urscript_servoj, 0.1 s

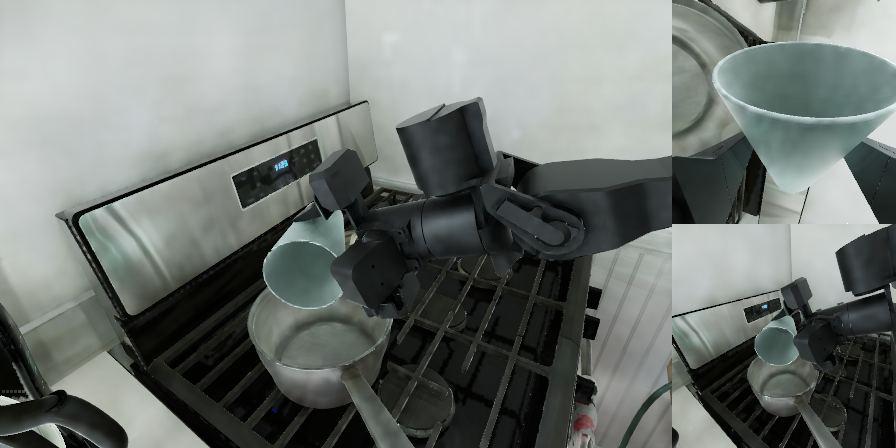R joints 7 98 76 0 2 -97, 527 63 270, 92 9 -37, 35 16 92, 70. Camera 293 332 496, 53 -69 -49, -82 -57 -7
servoj([0.1303, 1.7172, 1.3332, 0.0027, 0.0330, -1.6850])
rq_move(49)

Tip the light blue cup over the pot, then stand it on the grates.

servoj([0.1121, 1.6744, 1.2967, -0.0060, 0.0219, -1.4382])
rq_move(168)
